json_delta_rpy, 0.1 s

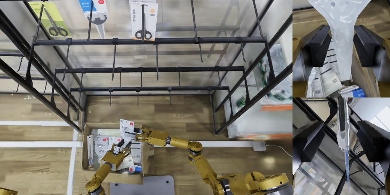R 388 51 519, 30 93 -20, -61 35 71, 44. L 333 67 475, 60 -34 -73, -35 -93 14, 30. Camera 68 -50 1909, 35 -1 -94, -5 -100 -1

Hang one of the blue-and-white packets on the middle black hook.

{"left": {"position": {"x": -1.1, "y": -2.0, "z": -0.1}, "rotation": {"roll": -0.2, "pitch": 0.1, "yaw": 0.2}, "grip": 0.22}}
